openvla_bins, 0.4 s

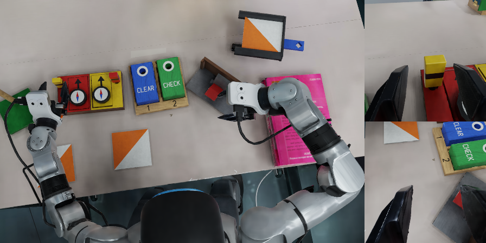R 93 -34 807, -76 11 64, 2 -98 20, 46. L -330 -96 893, 1 -89 45, 100 0 -1, 47. Camera 921, 0 -23 -97

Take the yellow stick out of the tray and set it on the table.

128 128 128 128 128 128 147 129 124 134 128 128 128 140
